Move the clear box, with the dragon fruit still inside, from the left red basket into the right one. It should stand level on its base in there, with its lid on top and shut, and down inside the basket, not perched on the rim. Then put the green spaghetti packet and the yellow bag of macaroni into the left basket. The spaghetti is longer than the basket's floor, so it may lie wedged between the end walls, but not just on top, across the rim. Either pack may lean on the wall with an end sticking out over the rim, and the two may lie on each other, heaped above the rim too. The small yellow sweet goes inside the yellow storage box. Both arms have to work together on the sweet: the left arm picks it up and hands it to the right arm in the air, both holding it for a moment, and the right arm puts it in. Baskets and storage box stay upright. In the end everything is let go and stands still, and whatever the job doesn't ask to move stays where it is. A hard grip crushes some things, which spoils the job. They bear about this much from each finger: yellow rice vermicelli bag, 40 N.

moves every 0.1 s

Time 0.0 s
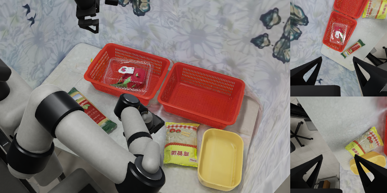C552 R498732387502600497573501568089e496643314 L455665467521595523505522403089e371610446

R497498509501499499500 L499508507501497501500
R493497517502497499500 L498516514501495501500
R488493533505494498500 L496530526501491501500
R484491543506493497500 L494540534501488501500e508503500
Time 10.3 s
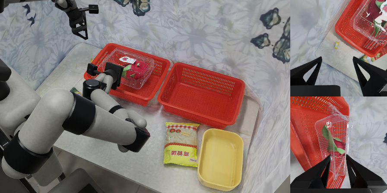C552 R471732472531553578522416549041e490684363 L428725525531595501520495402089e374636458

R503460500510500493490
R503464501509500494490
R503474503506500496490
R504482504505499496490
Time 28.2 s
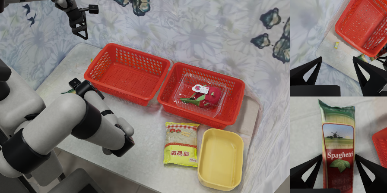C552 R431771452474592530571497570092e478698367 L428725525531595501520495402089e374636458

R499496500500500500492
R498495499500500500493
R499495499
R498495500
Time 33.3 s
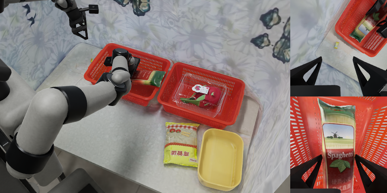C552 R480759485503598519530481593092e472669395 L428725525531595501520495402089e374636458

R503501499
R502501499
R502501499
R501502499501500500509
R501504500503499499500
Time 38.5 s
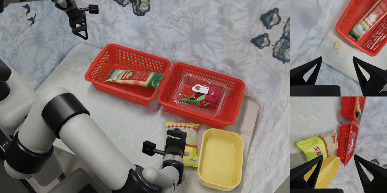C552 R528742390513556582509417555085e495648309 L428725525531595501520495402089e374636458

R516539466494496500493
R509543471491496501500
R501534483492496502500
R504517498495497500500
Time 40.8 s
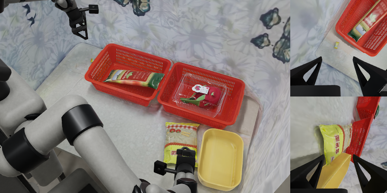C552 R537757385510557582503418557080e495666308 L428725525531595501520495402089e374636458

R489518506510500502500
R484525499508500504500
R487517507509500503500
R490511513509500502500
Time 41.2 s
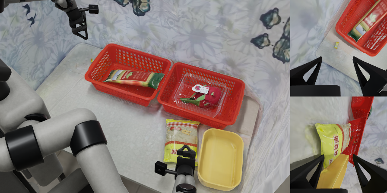C552 R537760388510546588502411546080e490681303 L428725525531595501520495402089e374636458

R489509513506499502500
R492508511503500502500
R495506506e491515500
R496505502e492512498
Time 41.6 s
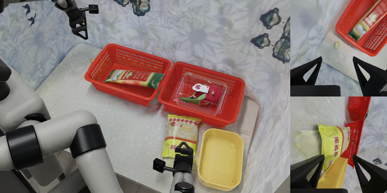C552 R536761392509542590503409542080e487688304 L428725525531595501520495402089e374636458

R495506499
R494506499
R494506499
R494506499
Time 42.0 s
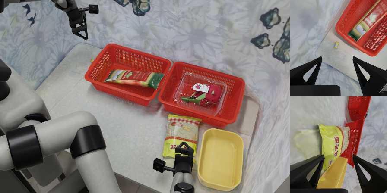C552 R536761391510542590503409541080e486689303 L428725525531595501520495402089e374636458

R495505499
R497504499
hold
R501498501
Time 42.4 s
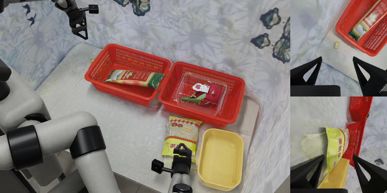C552 R535763391509542590504409542080e485689303 L428725525531595501520495402089e374636458

R502497501
R502498500
hold
R497499498501502500500
R494499495500504500500
R492500495500507501500
R491503496500508501500e485504483
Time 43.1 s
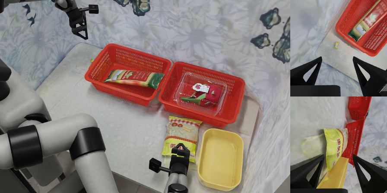C552 R533761391515542590506409541080e485687300 L428725525531595501520495402089e374636458

R491503497500507501500e482509484
R492505495500507501500
R493505495499504501500
R500502497
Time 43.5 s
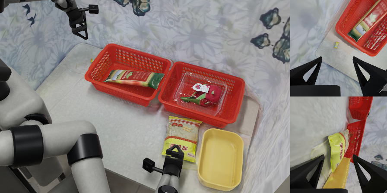C552 R529763389519542589509409541080e480689296 L428725525531595501520495402089e374636458

R505498499
R506498499
R506498499
R505497500
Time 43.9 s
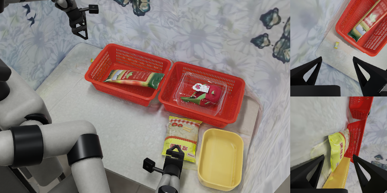C552 R529763389520542588509409541080e480689296 L428725525531595501520495402089e374636458

R503498500
R502499499
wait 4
R500500502
R501501503
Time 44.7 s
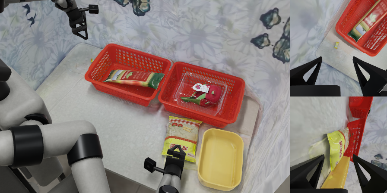C552 R530763389521542588509409541080e480690296 L428725525531595501520495402089e374636458

R501502504
R501502506e488516501
R500502507e486519501
R498503507
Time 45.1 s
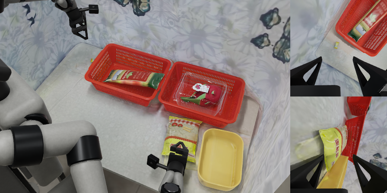C552 R533761392522541588508409540080e478694296 L428725525531595501520495402089e374636458

R494507506
R496505505
R497503503e493510502
R497502502e493508501
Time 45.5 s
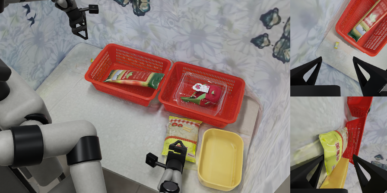C552 R532762394522541588509409540080e476696297 L428725525531595501520495402089e374636458

R498502500
R495505499
R495504500
R495504500
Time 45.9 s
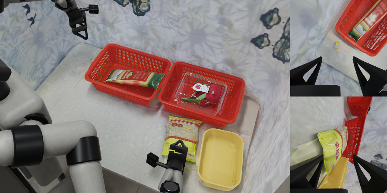C552 R533762394522541588509409540080e475697297 L428725525531595501520495402089e374636458

R496503500
R497503499
R498502500
hold
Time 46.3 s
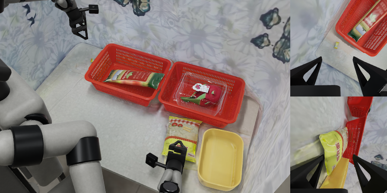C552 R532762394521542588509409541080e475697297 L428725525531595501520495402089e374636458

hold
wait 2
R500501501
R501502503
R502501505
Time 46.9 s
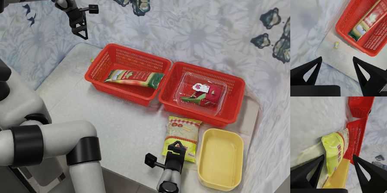C552 R531763394521542588510409541080e475698298 L428725525531595501520495402089e374636458

R504499506e494510505
R503499506e493511505
R504499504
R504500501
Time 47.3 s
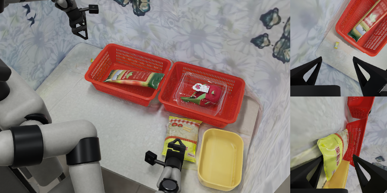C552 R531763397520542589510409541080e473701299 L428725525531595501520495402089e374636458

R504499500
R504499499
R504499499
R504499499
R504499499
R503500499
R503500499
R502500499
R502500499
hold
R501502498498500501492
R500505497496500501492
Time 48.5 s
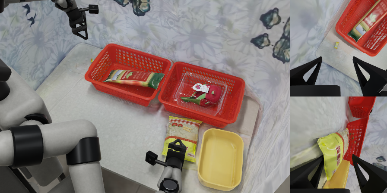C552 R531764397520543588510410542076e473701300 L428725525531595501520495402089e374636458

R500507496495500501485
R499509495495500501485
R499506497497500501485
R498501500500500501485e497503500
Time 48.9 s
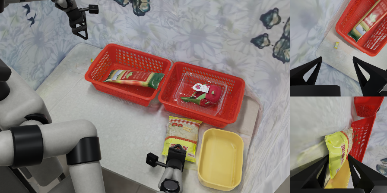C552 R532767395520549585510413548050e474700299 L428725525531595501520495402089e374636458

R498499501501500501485e496503500
R498499502501500501485
R497499502501500501485
R497498502501499500485
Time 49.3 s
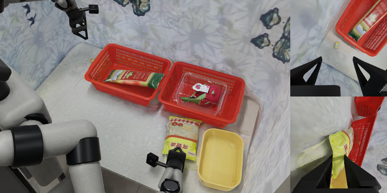C552 R532767395520549585511413548027e473701299 L428725525531595501520495402089e374636458

R498498501501500500485
R498499501501500500486
R498499501501500500487
R499500501500500500487
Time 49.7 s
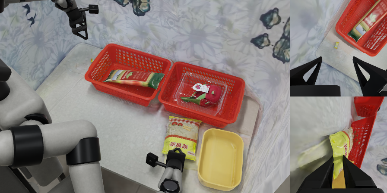C552 R532767395520549585511413547022e473701299 L428725525531595501520495402089e374636458

R499500501500500500492
R499500500500500500492
R497497498500500500492
R496494495
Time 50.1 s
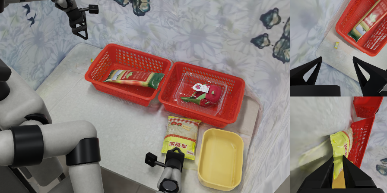C552 R530766395520548585511412547021e472700298 L428725525531595501520495402089e374636458

R494489489498500501490
R494484485497500501488
R492479484495500501489
R490476484494500501489
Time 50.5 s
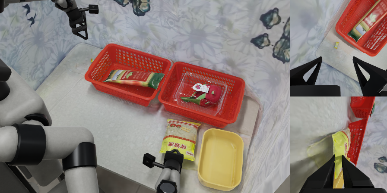C552 R529758389520552583512415551017e470695290 L428725525531595501520495402089e374636458

R489472487492499502493
R489472488491499503493
R489471493491499504493e472509491
R490470497492500504490e473516497
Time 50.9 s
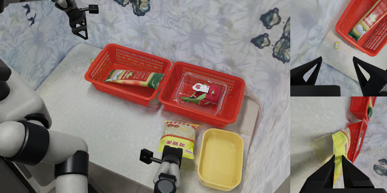C552 R525746385517564575514423562017e463692284 L428725525531595501520495402089e374636458

R497473500495501502490
R503475502497501500490
R501487502e496508504
R502493502e496508504
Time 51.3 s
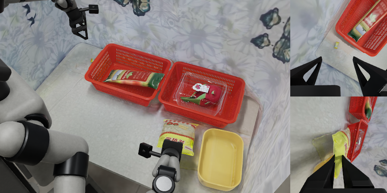C552 R525739384517568571516427566017e459695285 L428725525531595501520495402089e374636458

R503496502
R502497502
R502497501
R501498501
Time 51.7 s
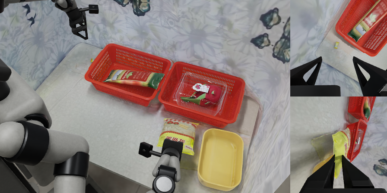C552 R525739385517567572516426565017e459696285 L428725525531595501520495402089e374636458

R501499501
hold
hold
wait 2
R501492500
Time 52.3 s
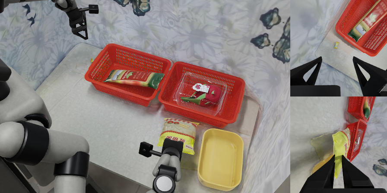C552 R525739385517567572516426565017e459696285 L428725525531595501520495402089e374636458

R502484501
R503468503
R504458506e496513509
R505454517e505513514
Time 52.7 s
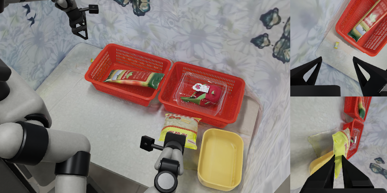C552 R526728386517569571516427567016e460697287 L428725525531595501520495402089e374636458

R507452527
R506465547502500498490
R505482560501501498490
R498493566500500497490
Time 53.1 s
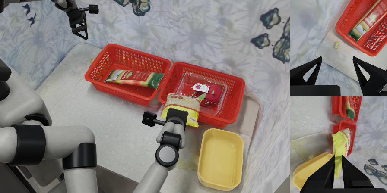C552 R527719405518568571518426565016e472695294 L428725525531595501520495402089e374636458

R500489565500501495490
R490487563500501494490
R482485560501502493490e528498539
R471483557503502494490e511518541
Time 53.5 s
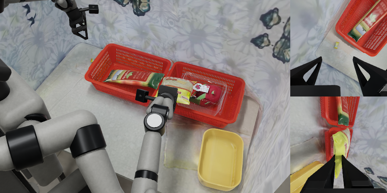C552 R520719429523568569516427566016e488690307 L428725525531595501520495402089e374636458

R462486553503503495490
R457489548502503496490
R453490547502503497490
R456491546502504496490e496516550
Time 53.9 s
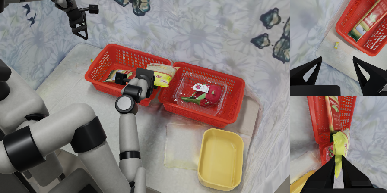C552 R501719448529567568515426566016e485701325 L428725525531595501520495402089e374636458

R456493545502504497490e496511553
R456493545502504496490
R456491546502504496490
R452498543502503497490
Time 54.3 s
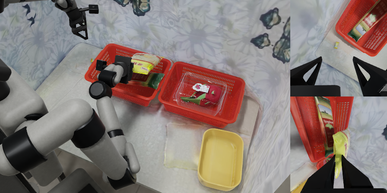C552 R482719465536565567514426566015e480705346 L428725525531595501520495402089e374636458

R453503539501503497490
R458514531500502495490e479503542
R462521525500502495490e478502535
R470527517500502494490
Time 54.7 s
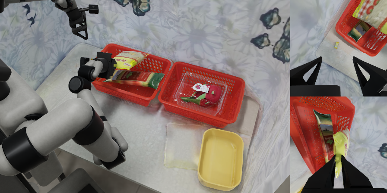C552 R465728476542564564510427567014e471708362 L428725525531595501520495402089e374636458

R473530513500502494490
R474531508499501495490
R476530506499500497490
R485522504
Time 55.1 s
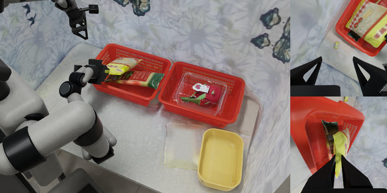C552 R457741478547563562506428569014e462711367 L428725525531595501520495402089e374636458

R491516503
R494512502
R495511502
R497505502500501502515
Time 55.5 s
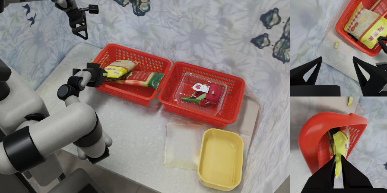C552 R454746479547562562504428569015e459712368 L428725525531595501520495402089e374636458

R499499503498501504515
R502497504494502505526e504493511
R503499504490503506516e505490515
R502500502488504506520
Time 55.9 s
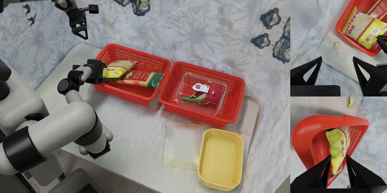C552 R454745480545570555510434575044e459709372 L428725525531595501520495402089e374636458

R501504499485505507512
R500505495484506507511
R499503493485506507506
R498502496491503505500
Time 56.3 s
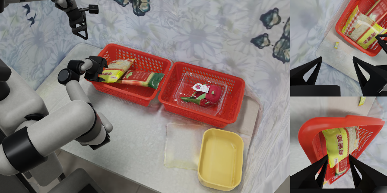C552 R453745479542583538520451585057e459706377 L428725525531595501520495402089e374636458

R500502498497501502500
R501504497
R501506496
R501505497
R501505497
R501504497
R501504498
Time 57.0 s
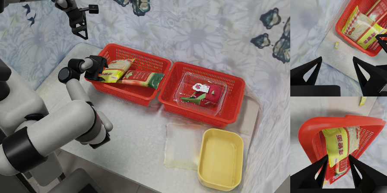C552 R453746479541583537521452585057e459706378 L428725525531595501520495402089e374636458

hold
hold
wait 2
R498490497 L502510500501502498496
R497479494 L504520500502504496496
